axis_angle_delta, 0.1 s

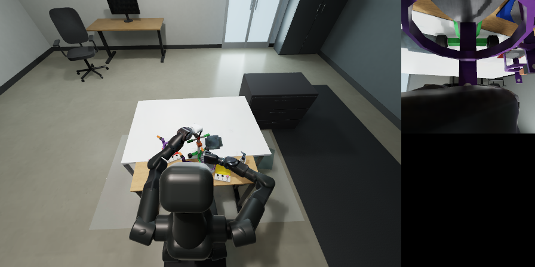R 512 -48 160, 73 36 -58, -44 90 0, 20, tips -54 94 165, -58 134 178, -50 91 113, -69 94 108, -86 95 101. L 607 -11 239, 1 0 -100, 81 -59 1, 0, tips -4 125 149, -3 152 157, 16 107 102, 27 112 103, 43 113 105. Camera -95 -35 1141, 63 1 -78, 2 -100 0

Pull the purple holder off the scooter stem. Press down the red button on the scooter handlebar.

right position: 0.8 -2.1 0.1; rotation: 0.00 0.00 -1.00 3.5; gripper: 0.0; thumb: 0.0 0.0 0.0; index: 0.0 0.0 0.0
left position: -0.1 0.2 2.2; rotation: -0.10 0.99 -0.03 0.8; thumb: 0.0 0.0 0.0
